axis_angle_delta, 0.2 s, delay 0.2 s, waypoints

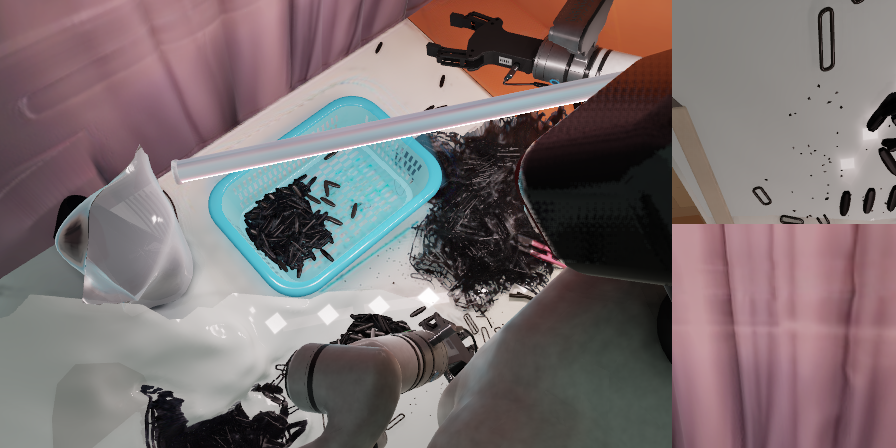R 424 -317 147, 93 26 -26, 27 -96 -2, 62. L 102 -46 36, -11 -58 -81, 98 -18 0, 13. Camera 68 206 789, 33 -28 -90, -66 -76 0

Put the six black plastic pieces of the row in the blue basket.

left position: -0.8 0.2 -1.1; rotation: 0.14 0.07 0.99 0.3; gripper: 1.2
